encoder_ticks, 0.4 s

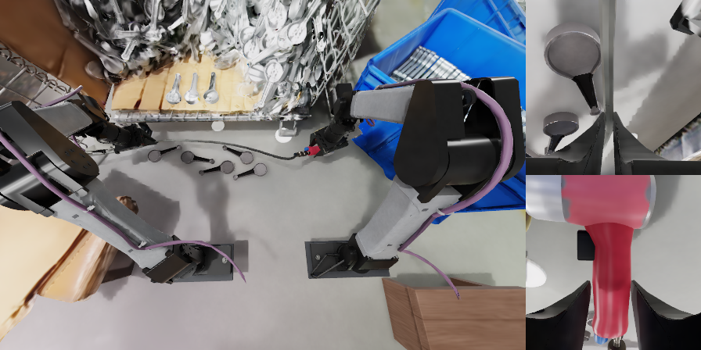R joints 0 120 73 -39 0 69, 364 -186 62, 6 1 -100, -93 -36 -6, 40. L joints 35 133 96 -40 7 -70, 417 448 74, 25 3 -97, 94 24 25, 8. Camera 74 11 641, 32 1 -95, -3 -100 -2
2046,3415,2875,1601,2043,2829,40,2444,3561,3135,1594,2122,1252,8

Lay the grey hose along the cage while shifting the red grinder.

2031,3486,2878,1680,2040,3024,0,2447,3641,3198,1647,2116,1171,0
